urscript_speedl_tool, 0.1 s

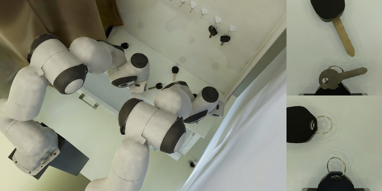R 262 1614 403, 0 100 0, 97 0 -24, 32. L -15 1614 545, 0 100 0, -17 0 -99, 33. Camera 1781, 0 96 29, 100 0 0

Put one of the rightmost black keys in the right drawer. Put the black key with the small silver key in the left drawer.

speedl(in_tool([-0.009, -0.007, -0.071, 0.00, 0.00, 0.00]), a=5) # right
rq_move(239) # right
speedl(in_tool([-0.003, 0.005, -0.071, 0.00, 0.00, 0.00]), a=5) # left
rq_move(238) # left
